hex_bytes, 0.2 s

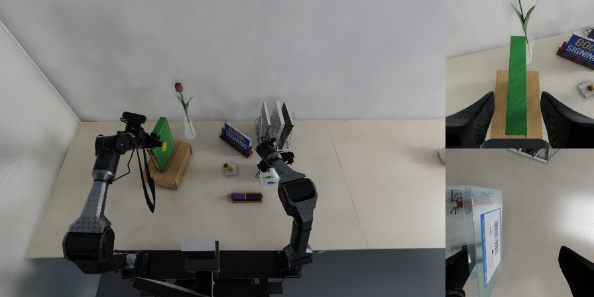R 275 952 502, 47 87 14, 87 -48 12, 98. L -267 718 499, 19 73 65, 96 -1 -27, 55. Camera 1043, 1 85 53, 100 -1 0

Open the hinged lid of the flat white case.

7FF8F081A8F880881201380080080080080080070F
